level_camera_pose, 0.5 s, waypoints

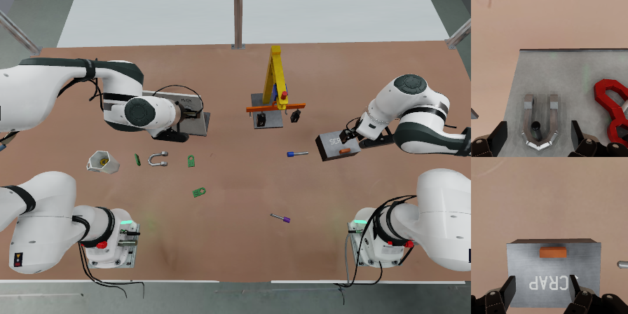R 470 814 383, 3 100 1, -98 3 -18, 68. L -207 748 474, 8 85 53, -99 2 13, 77. Camera 935, -1 93 36, 100 1 0
R618703346503600501402503482068 L448687369508585553401502513077

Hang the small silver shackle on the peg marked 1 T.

R618703346503600500402503482068 L449691372506584554401500512078
